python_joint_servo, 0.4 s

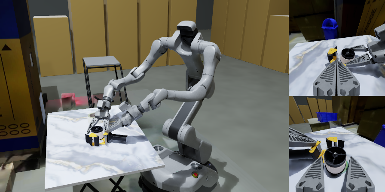R joints -30 -29 -20 -81 21 -36 22, 723 -163 31, 71 41 -57, 51 -86 0, 108. L joints 23 6 24 -82 0 46 -28, 712 -62 81, 60 -56 -57, -68 -73 -1, 0. Base. Camera 1610 1086 835, -69 -64 -34, -68 73 0
right.servo_j([-0.517, -0.504, -0.346, -1.420, 0.358, -0.625, 0.384])
right.gripper.move(0.108)
left.servo_j([0.401, 0.109, 0.425, -1.431, -0.007, 0.804, -0.481])
left.gripper.move(0.000)
base.move(0.000, 0.000, 0.000)

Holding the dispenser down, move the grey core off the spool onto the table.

right.servo_j([-0.516, -0.502, -0.348, -1.418, 0.352, -0.623, 0.393])
left.servo_j([0.401, 0.108, 0.426, -1.429, -0.006, 0.807, -0.480])
